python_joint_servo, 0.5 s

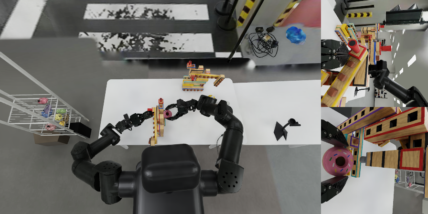R joints -87 -24 147 -63 -78 -33 38, 455 -25 149, -8 80 -59, 99 10 0, 72. L joints -33 54 -75 -85 53 -39 -25, 440 68 255, 42 -91 0, -91 -42 0, 0. Camera 47 22 1337, 37 0 -93, -2 -100 -1
right.servo_j([-1.522, -0.420, 2.559, -1.107, -1.353, -0.582, 0.657])
right.gripper.move(0.072)
left.servo_j([-0.581, 0.947, -1.316, -1.483, 0.919, -0.674, -0.445])
left.gripper.move(0.000)

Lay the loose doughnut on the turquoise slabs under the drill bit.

right.servo_j([-1.527, -0.366, 2.545, -1.125, -1.365, -0.541, 0.614])
right.gripper.move(0.031)
